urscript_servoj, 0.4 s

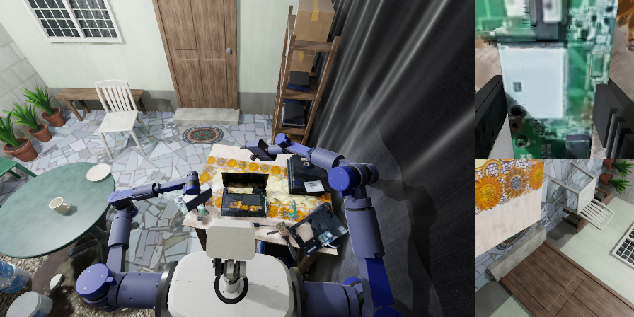R joints 41 101 -60 -62 33 -22 3, 677 -37 280, 46 67 -58, -3 66 75, 82. L joints 2 70 -11 -100 -84 100 -122, 436 209 81, -1 1 -100, 67 -74 -1, 36. Camera -108 -26 1096, 67 4 -74, 5 -100 0
servoj([0.7152, 1.7548, -1.0524, -1.0749, 0.5692, -0.3837, 0.0591]) # right
rq_move(0) # right
servoj([0.0336, 1.2297, -0.1966, -1.7509, -1.4744, 1.7494, -2.1281]) # left
rq_move(142) # left

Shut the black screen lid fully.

servoj([0.7820, 1.9324, -1.2040, -1.1056, 0.4757, -0.4206, 0.0941]) # right
rq_move(167) # right
servoj([0.0340, 1.2340, -0.1965, -1.7497, -1.4733, 1.7465, -2.1284]) # left
rq_move(255) # left
